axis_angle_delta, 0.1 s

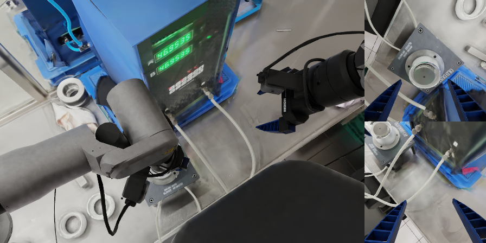R 260 -290 203, 32 39 -87, 77 -64 0, 85. L 297 -16 164, 0 0 -100, 79 62 0, 85. Camera 140 17 860, 29 -18 -94, -54 -84 0

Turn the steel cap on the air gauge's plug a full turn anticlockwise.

right position: 0.0 0.0 0.0; rotation: -0.39 -0.25 -0.89 0.1; gripper: 8.6
left position: 0.0 -0.1 -1.5; rotation: 0.28 -0.52 -0.80 0.1; gripper: 8.6
